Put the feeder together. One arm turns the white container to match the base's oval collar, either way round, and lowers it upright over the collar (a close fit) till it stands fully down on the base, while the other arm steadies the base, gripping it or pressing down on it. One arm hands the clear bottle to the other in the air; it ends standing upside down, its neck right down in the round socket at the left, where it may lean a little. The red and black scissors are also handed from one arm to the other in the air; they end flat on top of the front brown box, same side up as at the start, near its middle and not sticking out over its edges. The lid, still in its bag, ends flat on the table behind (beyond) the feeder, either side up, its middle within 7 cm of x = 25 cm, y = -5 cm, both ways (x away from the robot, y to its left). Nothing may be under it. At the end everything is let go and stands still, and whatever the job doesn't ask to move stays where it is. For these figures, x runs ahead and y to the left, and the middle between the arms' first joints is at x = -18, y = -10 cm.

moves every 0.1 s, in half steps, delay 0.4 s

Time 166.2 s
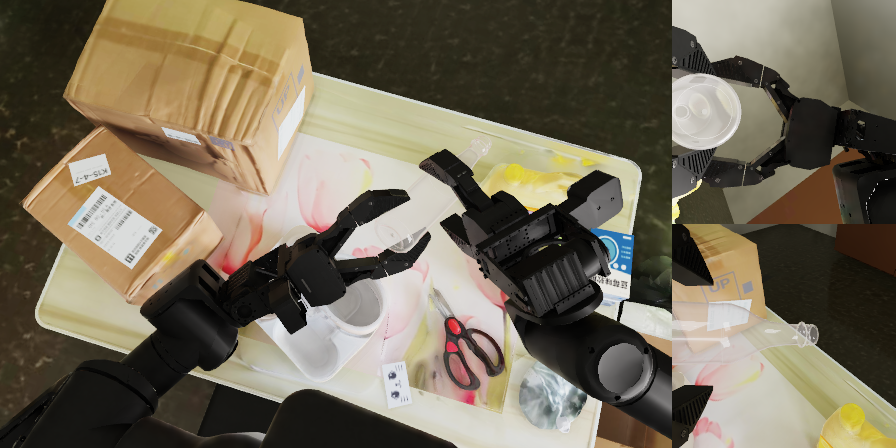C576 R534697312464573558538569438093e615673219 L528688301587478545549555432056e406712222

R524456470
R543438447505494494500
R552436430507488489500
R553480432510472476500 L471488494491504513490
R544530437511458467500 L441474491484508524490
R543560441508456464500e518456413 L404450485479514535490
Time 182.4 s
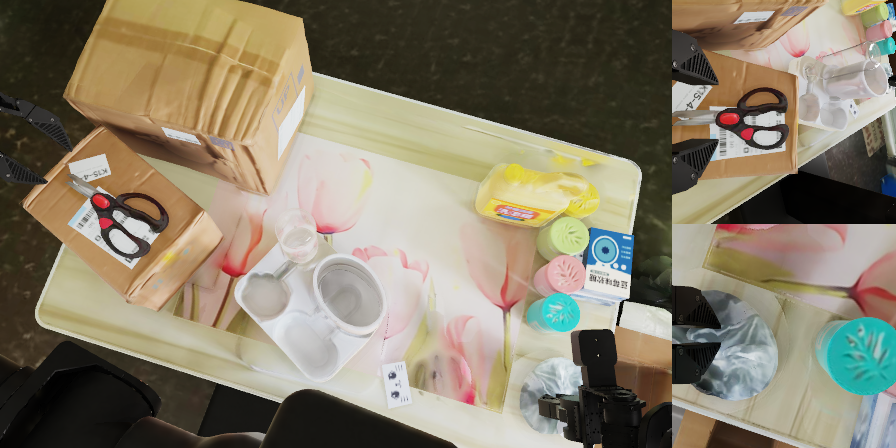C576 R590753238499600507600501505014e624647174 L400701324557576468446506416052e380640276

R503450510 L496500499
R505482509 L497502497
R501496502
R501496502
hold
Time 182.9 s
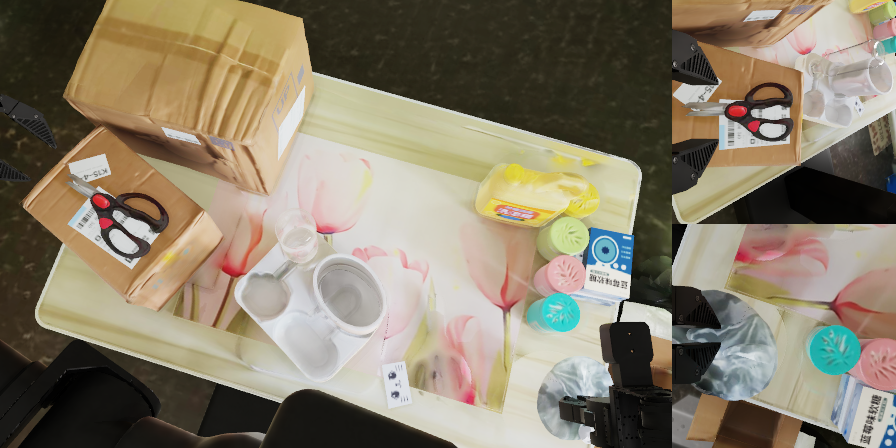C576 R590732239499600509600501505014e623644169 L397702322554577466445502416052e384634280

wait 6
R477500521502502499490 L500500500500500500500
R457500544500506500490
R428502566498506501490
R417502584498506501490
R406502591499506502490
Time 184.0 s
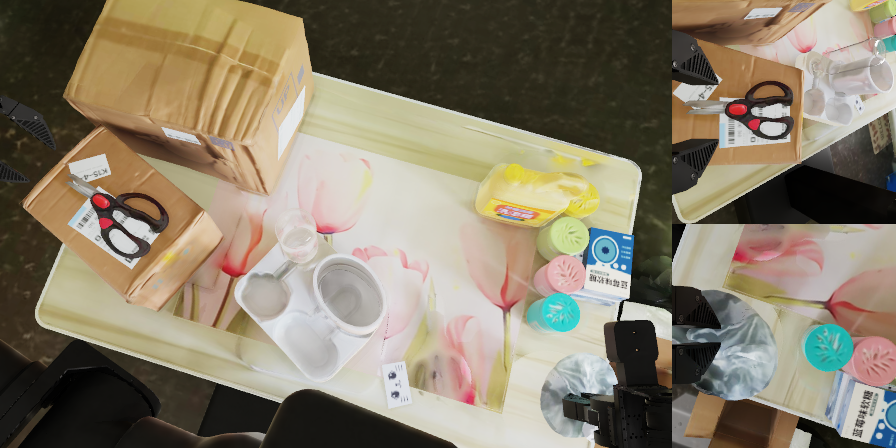C576 R589731241500600510600499504014e624645174 L396702322553577466445501416052e384634280

R407504593500508500490
R407504593500508500490
R404504591498508501490
R405506595498508501490e448528633
R405510595501506502490e437528623
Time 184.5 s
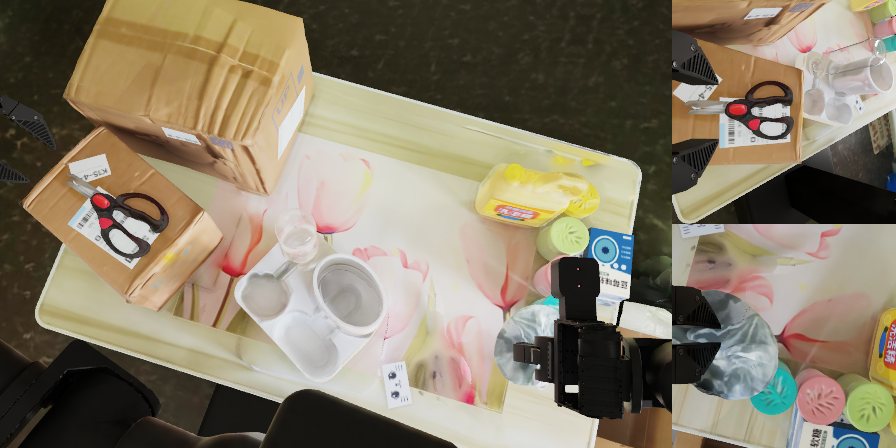C576 R567730265501600510600500495014e624647205 L396702322553577466445501416052e384634280

R403520594501506502490
R405526595500506500490
R407534593498506501490
R409538592
R410544590500504500490
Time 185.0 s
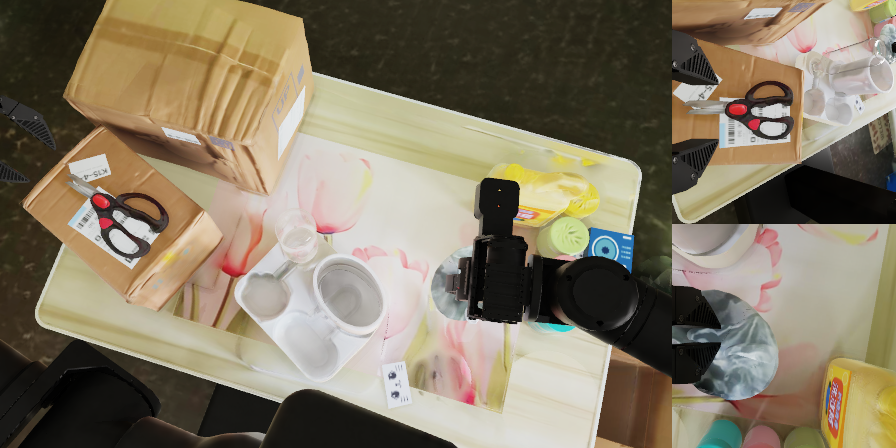C576 R546732287501600510599500488014e612651234 L396702322553577466445501416052e384634280

R411548587500504500490
R437560561
R463570538
R487572512
R496566499
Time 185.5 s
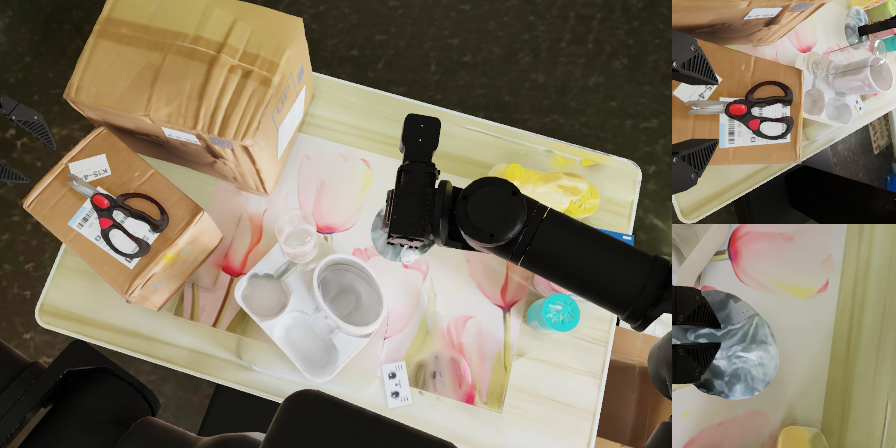C576 R522743312501600510599501484014e589657255 L396702322553577466445501416052e384634280

R499548496
R499532496
R498514499500502500530
R499508498500502500530e499514496
R499504498500500500525e499512496
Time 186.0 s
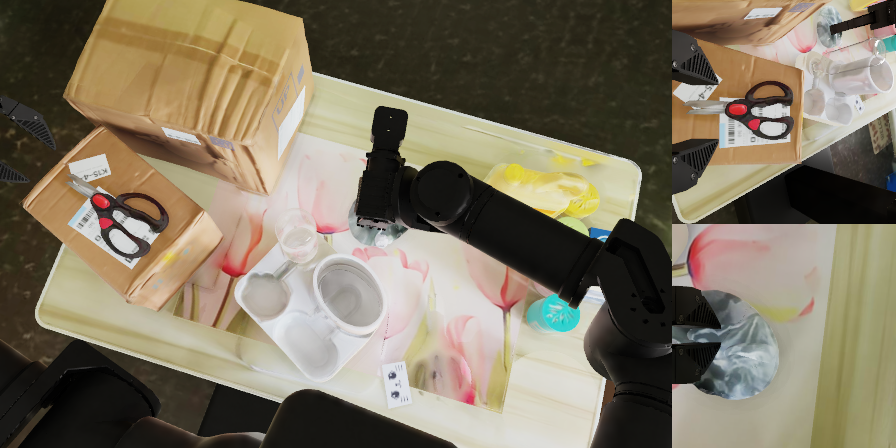C576 R519756316501600509599500483014e579662260 L396702322553577466445501416052e384634280

R497504497498500501511
hold
hold
R497502497
hold
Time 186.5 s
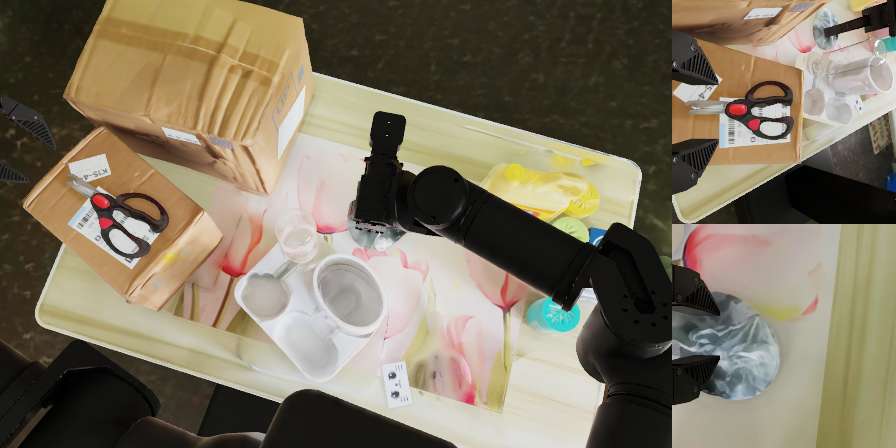C576 R519758316501600509599500483041e578664259 L396702322553577466445501416052e384634280

R499468498
R499434498
R511390503
R525366499
R535382498
R536410493
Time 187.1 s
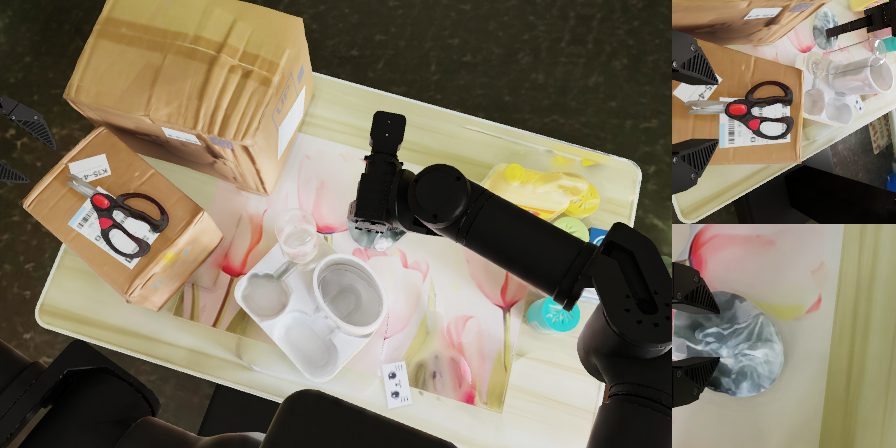C576 R519752314502600508599500483042e580662259 L396702322553577466445501416052e384634280

R523456493
R507484502
hold
hold
hold
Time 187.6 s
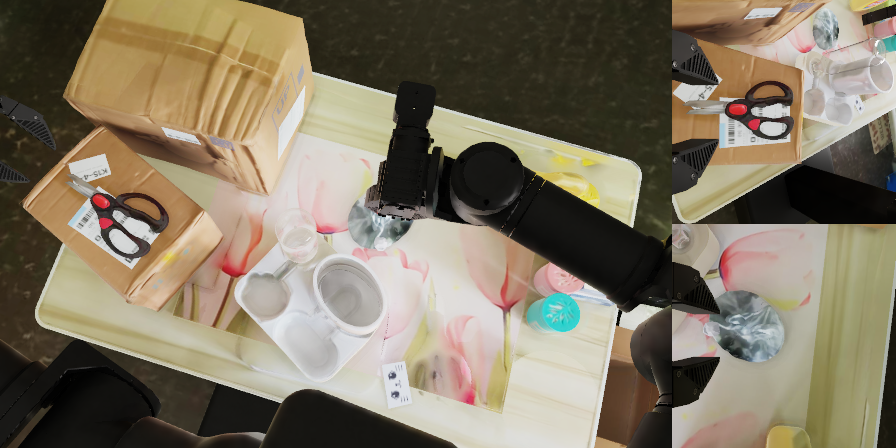C576 R526728313501600509598500482042e589652257 L396702322553577466445501416052e384634280

hold
hold
hold
hold
hold
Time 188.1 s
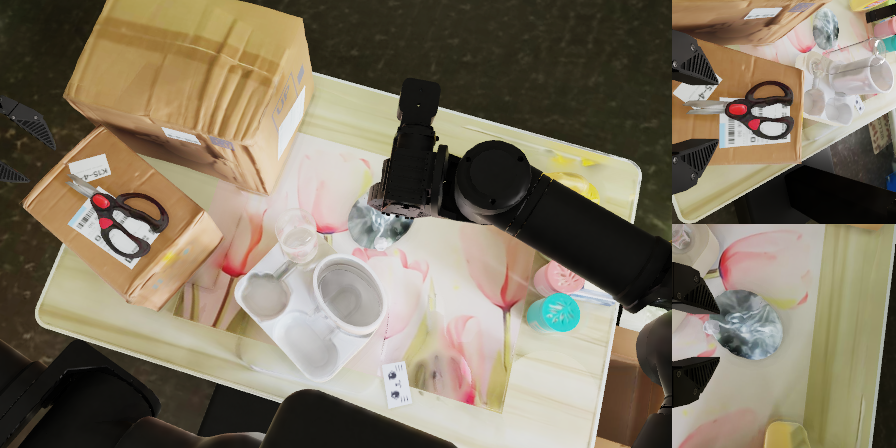C576 R526728313501600509598500483042e589652257 L396702322553577466445501416052e384634280

hold
hold
hold
hold
hold
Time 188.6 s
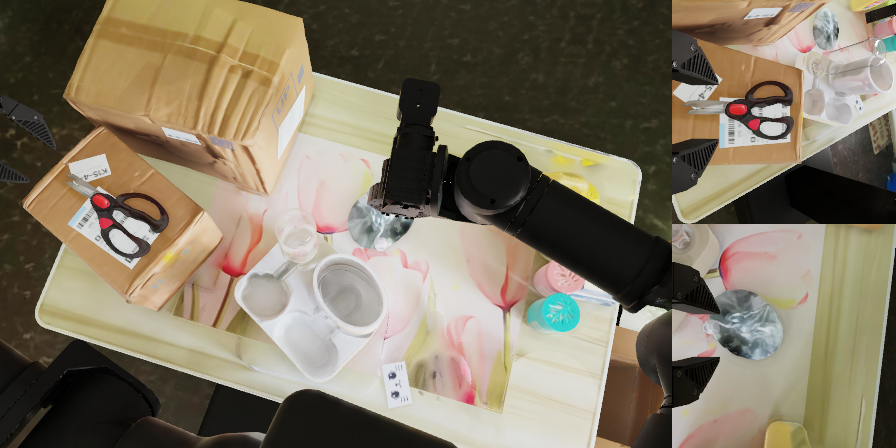C576 R526728313501600509598500483042e589652257 L396702322553577466445501416052e384634280

done
